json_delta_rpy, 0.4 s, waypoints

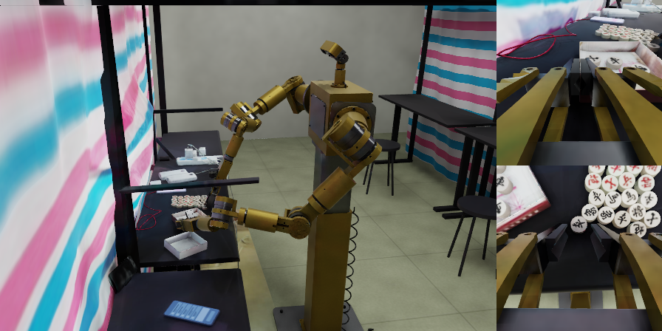R 505 -22 31, 41 -2 -91, -5 -100 0, 34. L 628 147 25, 41 -83 -38, -89 -45 1, 1. Camera 517 1775 860, -10 -93 -34, -99 11 0

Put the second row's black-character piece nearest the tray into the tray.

{"right": {"position": {"x": 8.0, "y": -1.1, "z": -9.7}, "rotation": {"roll": -0.1, "pitch": 0.5, "yaw": -0.2}, "grip": 0.39}, "left": {"position": {"x": 0.2, "y": 0.1, "z": -0.1}, "grip": 0.00}}
